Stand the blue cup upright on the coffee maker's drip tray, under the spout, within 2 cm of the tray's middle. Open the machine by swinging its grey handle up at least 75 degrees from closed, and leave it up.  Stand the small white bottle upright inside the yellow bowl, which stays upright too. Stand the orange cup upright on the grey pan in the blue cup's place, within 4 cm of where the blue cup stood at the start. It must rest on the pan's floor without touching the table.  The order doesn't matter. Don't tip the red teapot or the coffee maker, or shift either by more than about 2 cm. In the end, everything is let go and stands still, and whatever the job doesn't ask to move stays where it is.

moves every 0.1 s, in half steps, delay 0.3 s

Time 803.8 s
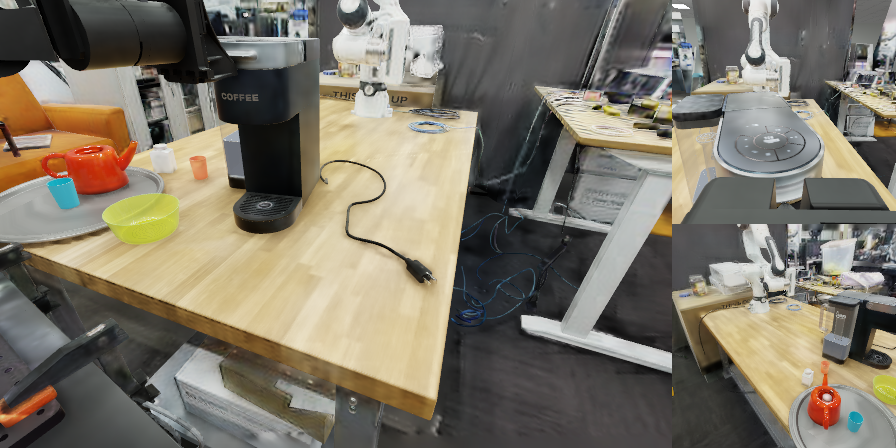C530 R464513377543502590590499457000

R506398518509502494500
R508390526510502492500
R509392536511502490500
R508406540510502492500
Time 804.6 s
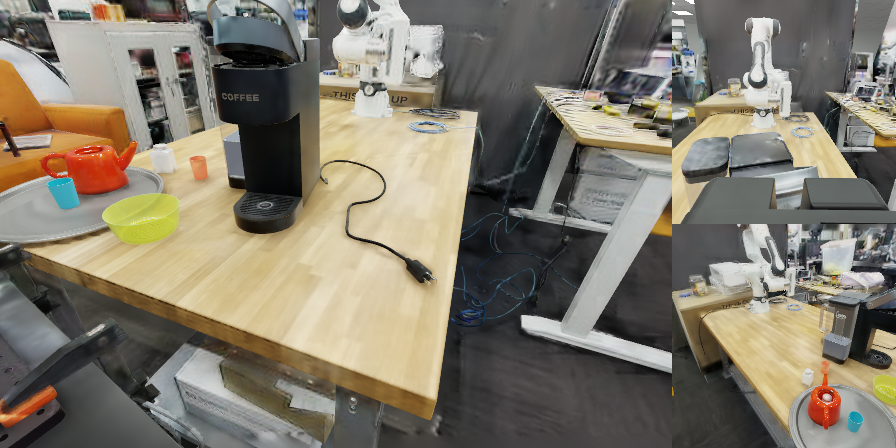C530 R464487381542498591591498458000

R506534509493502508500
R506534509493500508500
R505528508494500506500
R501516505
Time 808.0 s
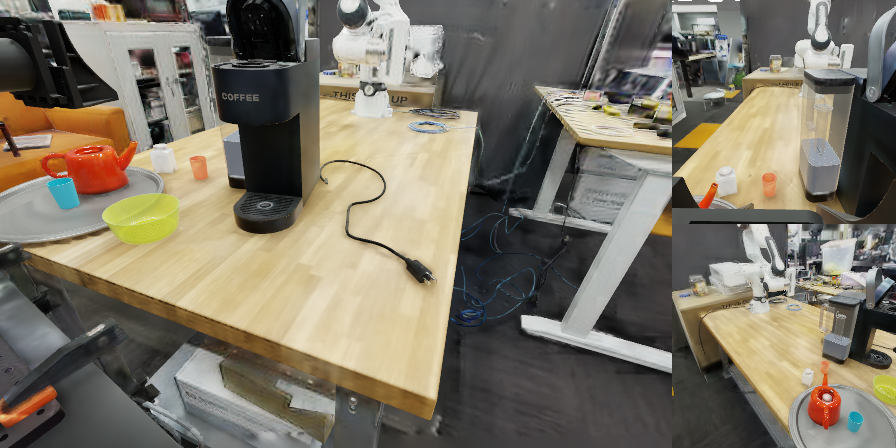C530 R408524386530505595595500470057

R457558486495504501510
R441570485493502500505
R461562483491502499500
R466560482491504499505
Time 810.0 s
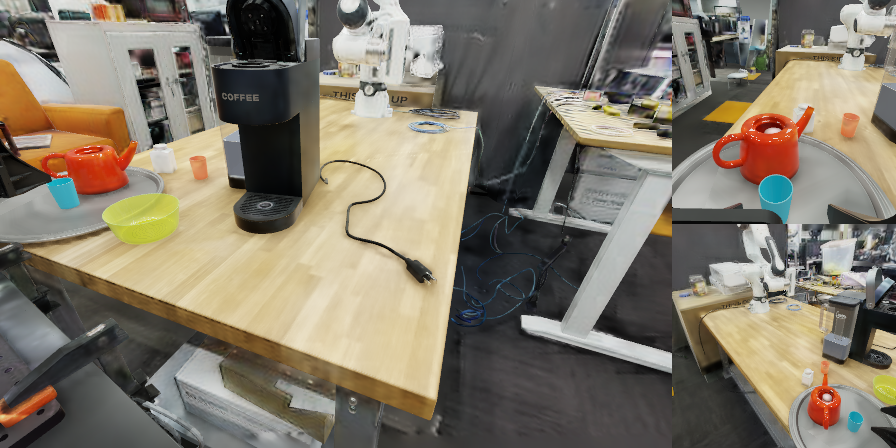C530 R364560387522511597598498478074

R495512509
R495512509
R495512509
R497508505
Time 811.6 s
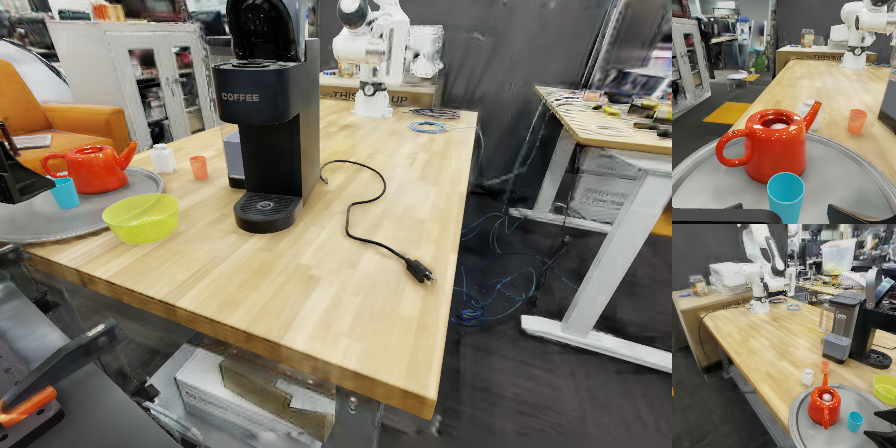C530 R362564391523510597597498478074

R512518538
R510516534
R510514530
R511512528
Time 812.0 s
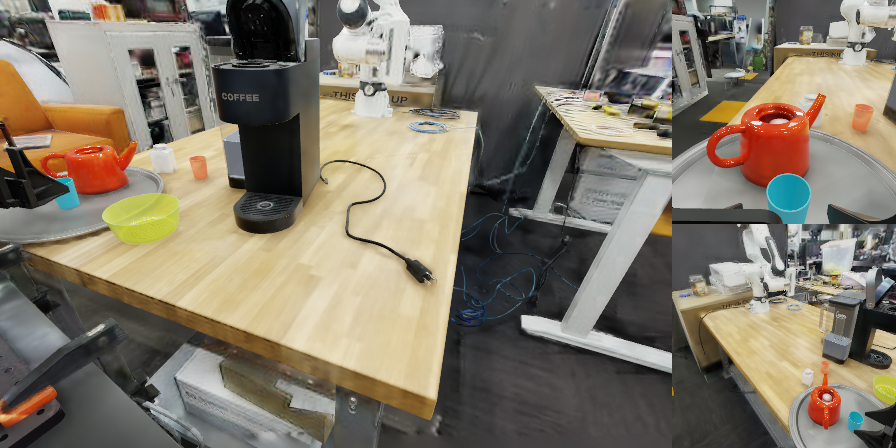C530 R363569397524510597597499476074

R511510525
R510508522
R509510520
R511510516
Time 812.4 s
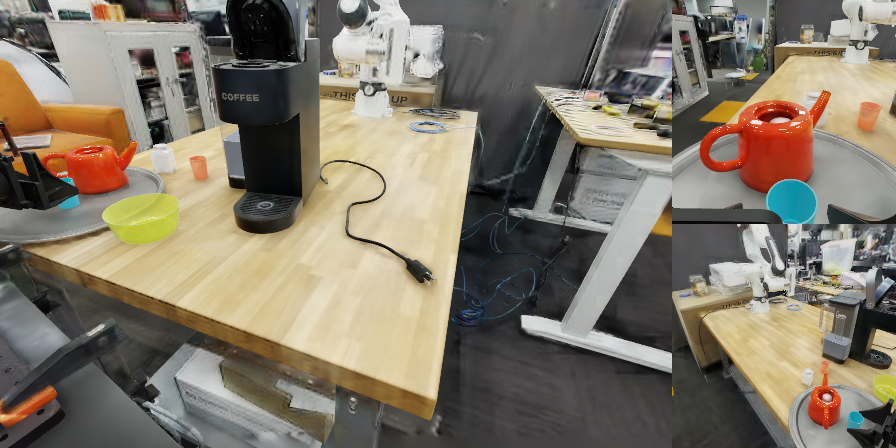C530 R364571401523510597597499477074

R511510516
R512506512
R509506508
R509506505497498498495
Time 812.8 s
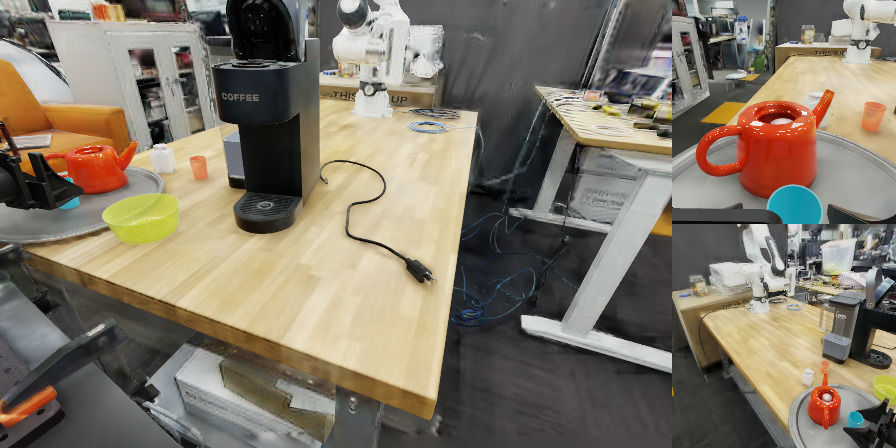C530 R364572403523510597597500477074

R510506506497498498495
R510504506497498498489
R510504506497498498489
R507500504498500499489
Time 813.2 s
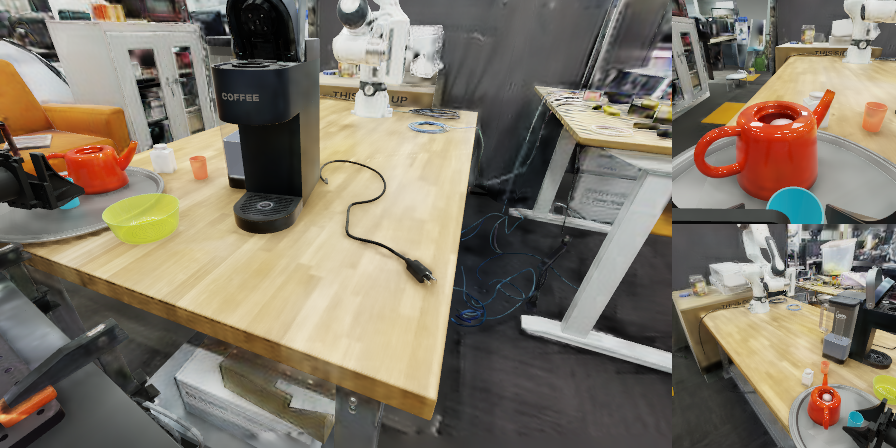C530 R364572404523510597597500477068

R502498504498498499489
R499498502500498500495
R501496503501500498489
R502494501501500498489
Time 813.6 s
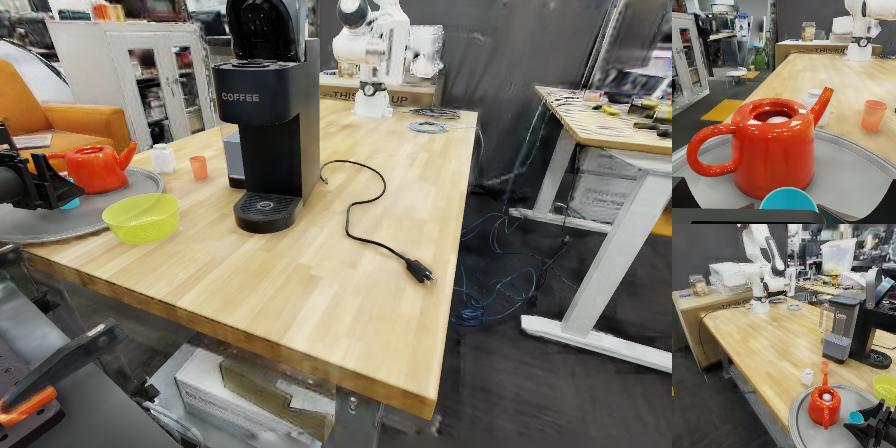C530 R365573404522511597597499478047

R502494501501500498489
R500496500502500501489
R500496500502502501495
R500496500502502501489
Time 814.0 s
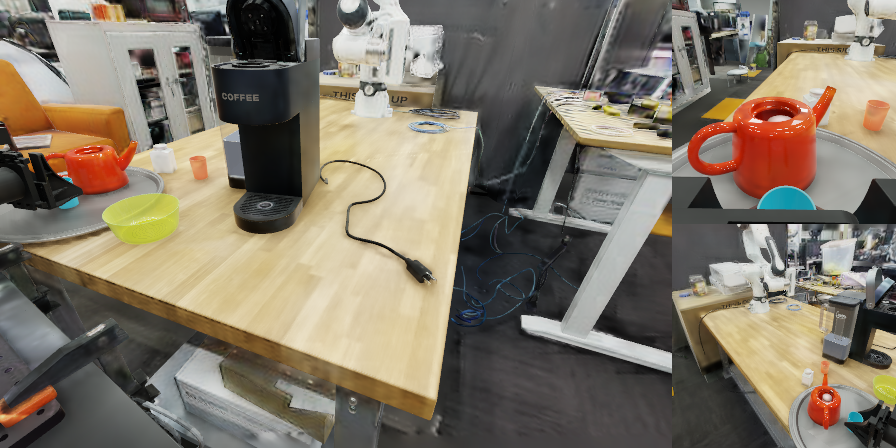C530 R365573404522512597598498478038

R500496500502500501495
R499496502502500501495
R500482500500500500495
R500468500500500500505
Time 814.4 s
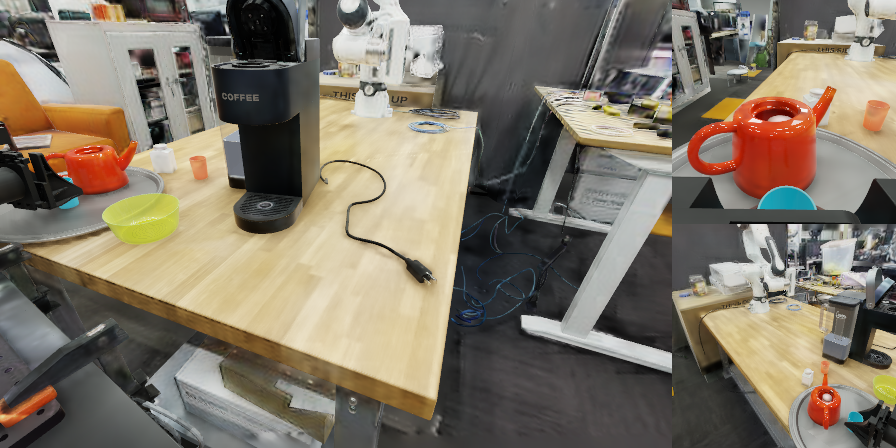C530 R365573404522512597598498478037

R503442499
R507416497
R516416489
R528430482504502500500
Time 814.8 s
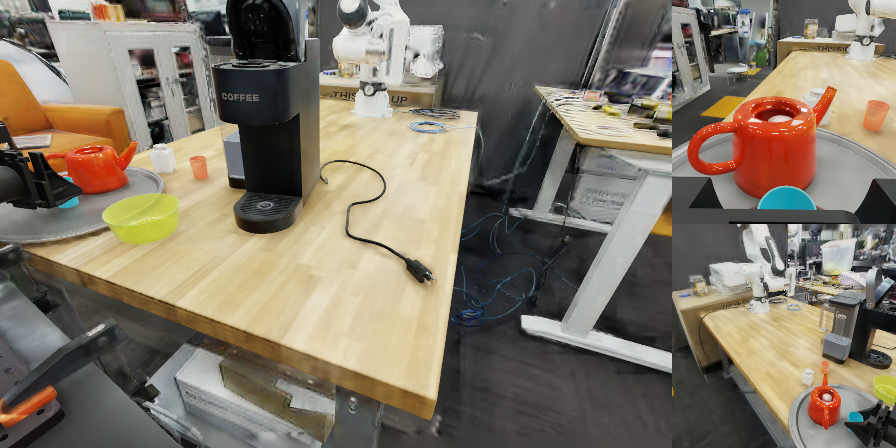C530 R365572404522513597598498478038

R523466481
R514490485
R506502487
R504500489
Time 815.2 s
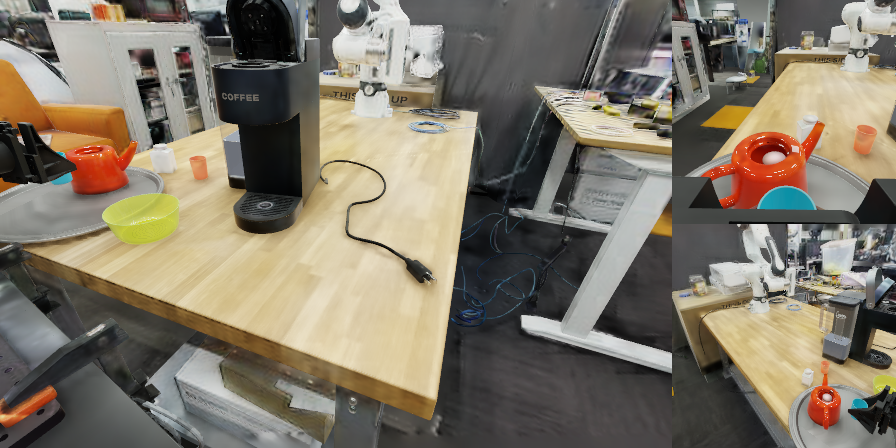C530 R368559404523509597597500477038

R503498490
R503496490
R501496494
R501494498
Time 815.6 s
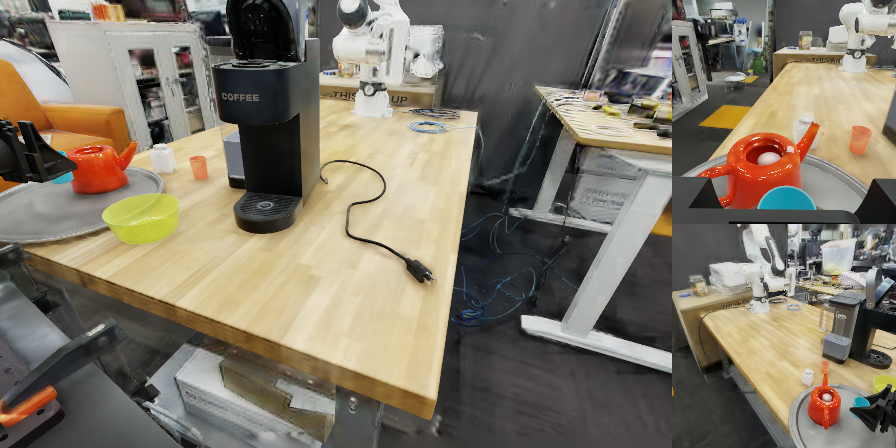C530 R369559403523510597597499477038

hold
hold
hold
hold
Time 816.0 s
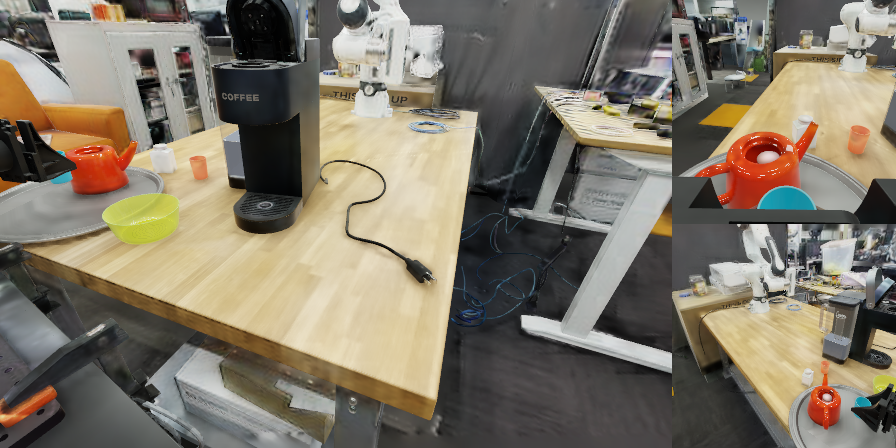C530 R369559403523510597597499477038

R528492489
R555482479502502501500
R548482482
R550478486
R550482483504498500500
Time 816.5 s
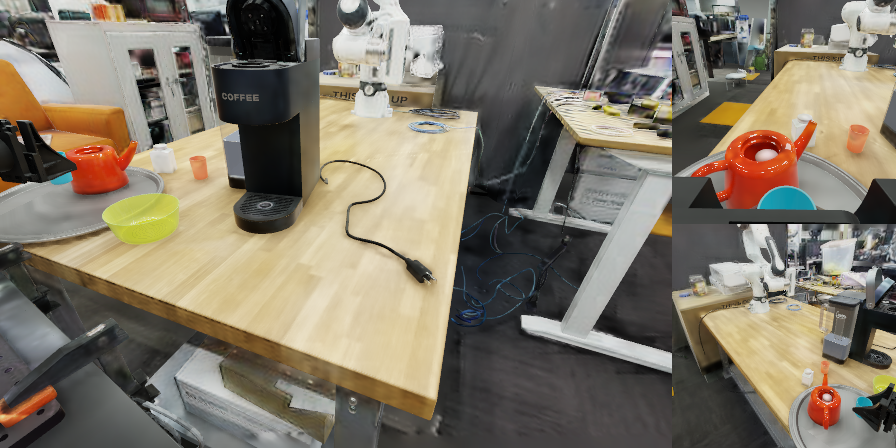C530 R371559401523511597597498477038

R567480478
R548484487
R545486487504496500500
R549488485504496500500
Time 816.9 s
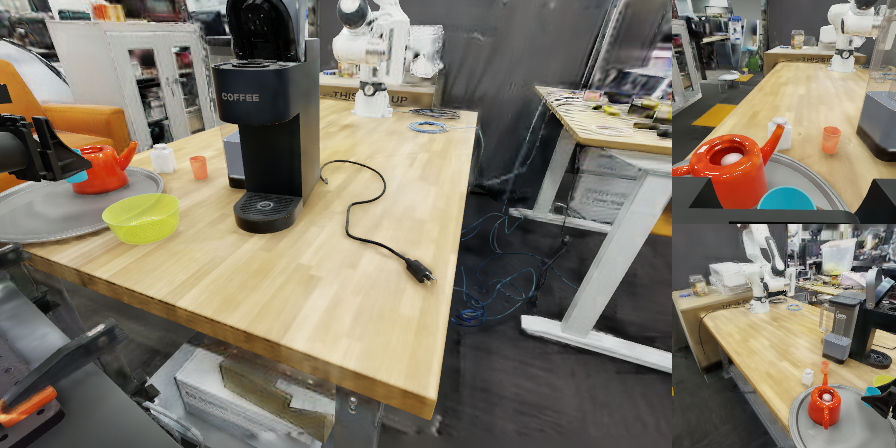C530 R384556397526510596596499474038

R568490480
R549490488
R545490492505494499500
R549492492505494499500
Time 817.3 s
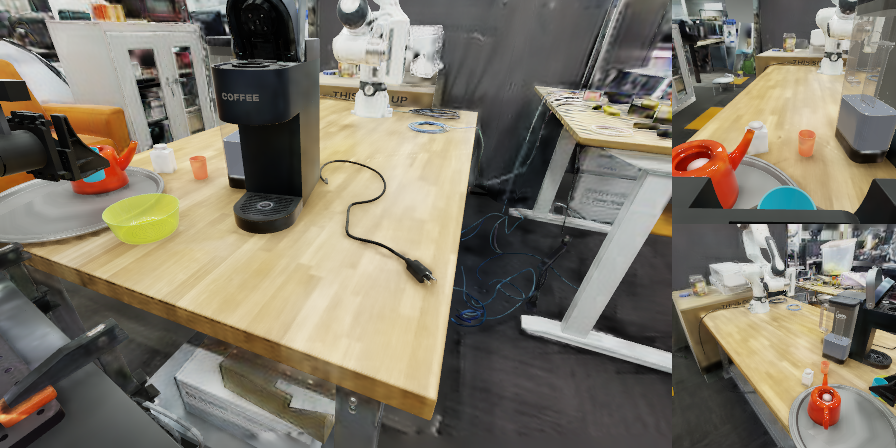C530 R394554394528510596596499472038

R568498488
R548502490
R545498495503492499500
R549498497504492500500
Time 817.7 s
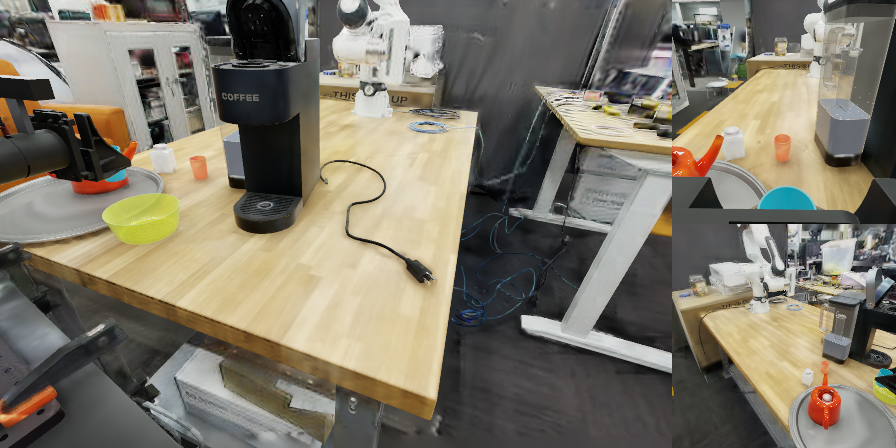C530 R405553391529508595596500471038

R569502495504494500500
R545508499503494499500
R544516505500492500500
R550526509497490501500
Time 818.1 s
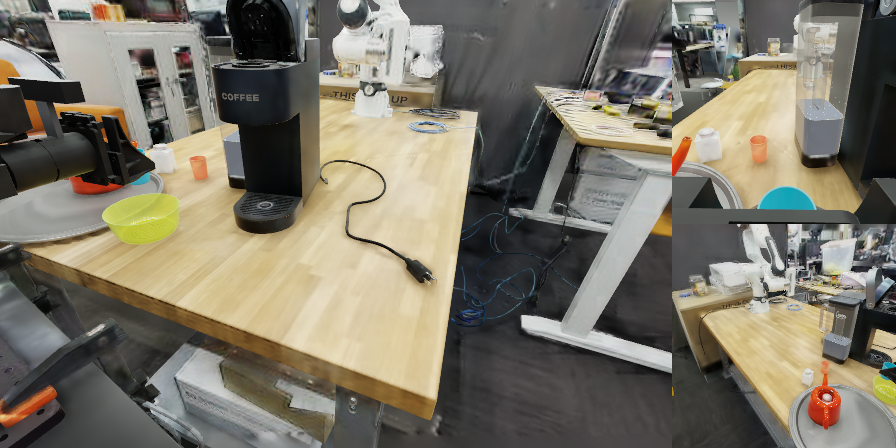C530 R417552389531507595595500469038

R574528510497492501500
R552524510497492501500
R547526515497490501500
R551530519496490502500
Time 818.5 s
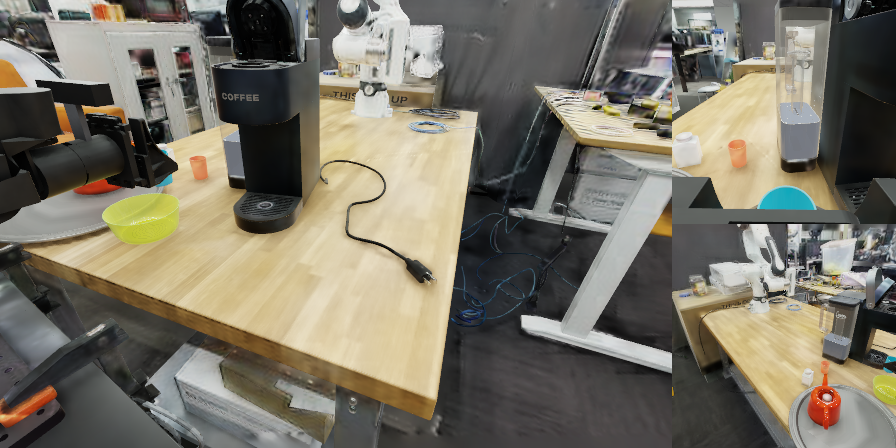C530 R428552387531505595595500469038

R573536518496494502500
R553532516496494502500
R550532518496492502500
R554536523495492501500
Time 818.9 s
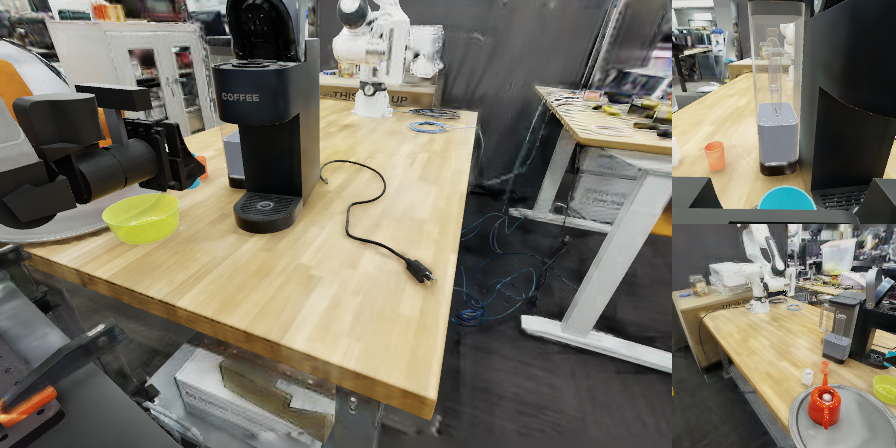C530 R440553388530505595595500470038

R573538526495494501500
R556534520496494502500
R552536522496494502500
R547538526496492502500
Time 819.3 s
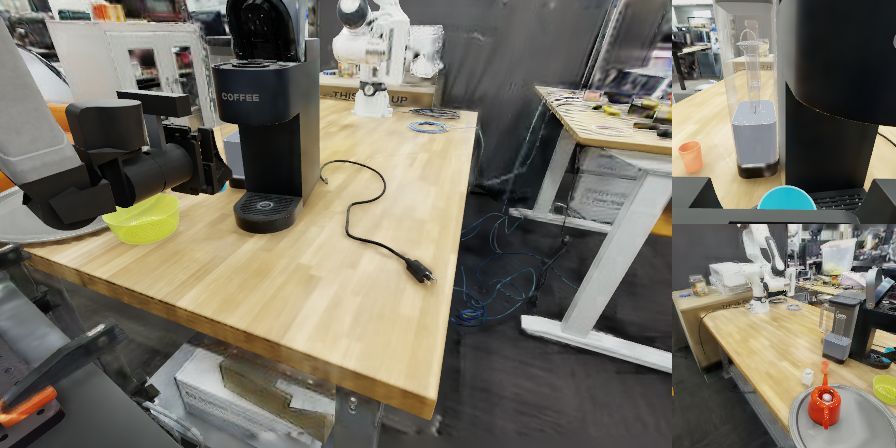C530 R452556390529507595596501471038

R552542527493494503500
R543538521495496501500
R534534521497496501500
R526538518496496502500
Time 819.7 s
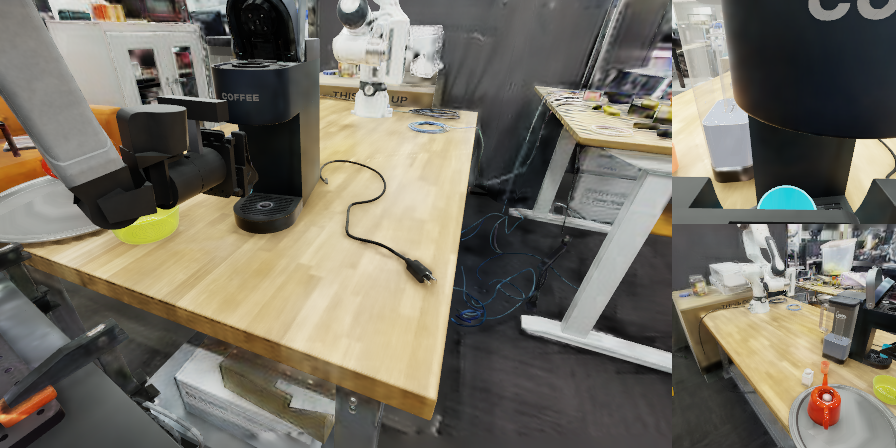C530 R462559392528509596596501472038

R523542516495496504500
R521540512495496504500
R514534511
R508536510
